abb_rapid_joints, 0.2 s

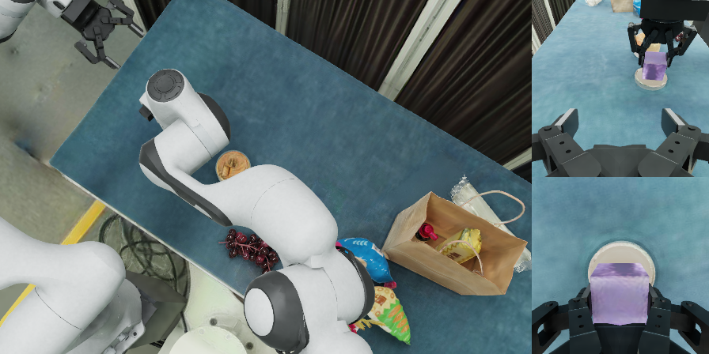R joints 23 59 43 -81 -44 120 -54, 410 333 51, -1 -3 -100, 100 -8 -1, 48. L joints -95 -60 129 -85 -2 92 80, 482 552 133, 4 -84 -54, -100 -6 1, 85. Camera 202 -32 1377, 18 13 -98, 59 -81 0
T_ROB_R: MoveAbsJ [23.4,58.8,43.5,-80.9,-43.9,120.3,-53.7], vmax, fine, tool0;
T_ROB_R: g_MoveTo 47.7;
T_ROB_L: MoveAbsJ [-95.4,-60.0,129.3,-84.9,-2.3,92.1,79.6], vmax, fine, tool0;
T_ROB_L: g_MoveTo 84.8;

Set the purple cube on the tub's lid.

T_ROB_R: MoveAbsJ [23.4,58.6,43.9,-80.5,-43.8,121.1,-54.4], vmax, fine, tool0;
T_ROB_R: g_MoveTo 18.2;
T_ROB_L: g_MoveTo 85.0;
